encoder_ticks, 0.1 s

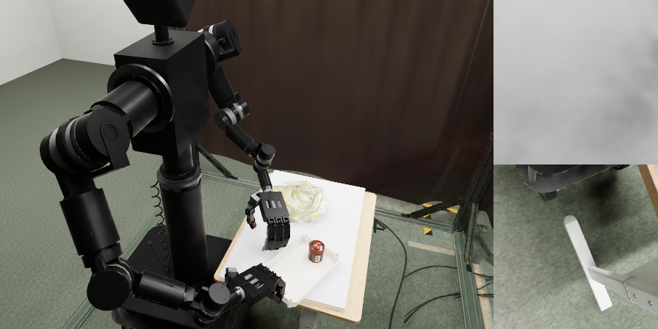R joints 119 -67 -132 -50 -49 -47 71, 409 -250 52, -48 73 -49, 84 21 -50, 88, tips -31 89 162, 4 181 203, -2 204 178, 2 226 150. L joints 67 86 126 52 71 32 93, 370 63 69, -52 -78 -36, -77 23 60, 88, tips -28 -96 160, 1 -189 194, -4 -211 167, -7 -226 136. Torso joints 11. Base. Camera 657 -1097 1244, -24 79 -56, 96 29 0
3402,1285,547,1484,1485,1514,2853,88,-31,89,162,4,181,203,-2,204,178,2,226,150,2813,3030,3479,2644,2858,2417,3103,88,-28,-96,160,1,-189,194,-4,-211,167,-7,-226,136,11,0,0,2048

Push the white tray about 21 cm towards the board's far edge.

3411,1281,546,1496,1486,1509,2853,88,-31,89,162,5,181,204,-1,205,179,1,226,150,2804,3032,3478,2632,2855,2421,3105,88,-28,-96,159,0,-189,194,-4,-211,167,-7,-227,136,11,0,0,2048
